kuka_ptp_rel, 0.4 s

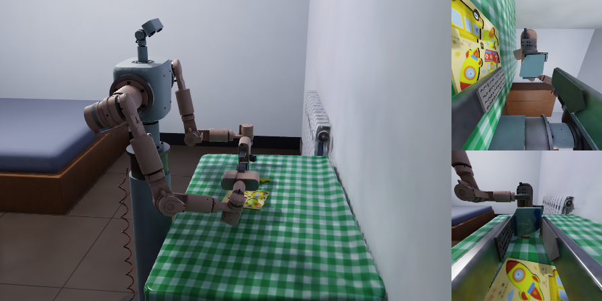R joints -70 84 61 -59 109 68 -106, 402 54 116, 0 100 -3, 100 0 0, 38. L joints -102 -96 85 -78 -84 95 1, 395 102 113, -1 -100 2, -1 2 100, 69. Camera 518 -1776 869, -10 93 -34, 99 10 0

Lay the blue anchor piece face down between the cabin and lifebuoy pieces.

R: PTP_REL {A1 -0.06, A2 -0.07, A3 0.00, A4 -0.08, A5 -0.13, A6 0.02, A7 -0.02}
R: GRIP(33.7)
L: PTP_REL {A1 -0.30, A2 -2.45, A3 0.52, A4 -1.56, A5 3.51, A6 -0.21, A7 -1.88}
L: GRIP(66.9)
